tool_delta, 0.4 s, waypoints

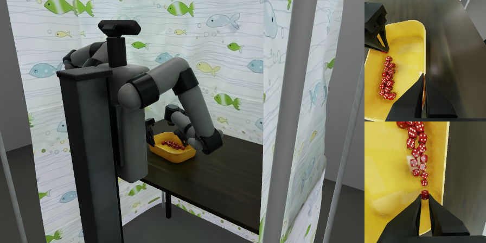R 19 571 1242, 3 96 28, 72 -21 66, 15. L -141 561 1215, 56 73 -40, -71 18 -68, 3. Camera 616, 0 34 94, 100 0 0

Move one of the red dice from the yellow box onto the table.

R500513461502500500485 L500502501499500500497
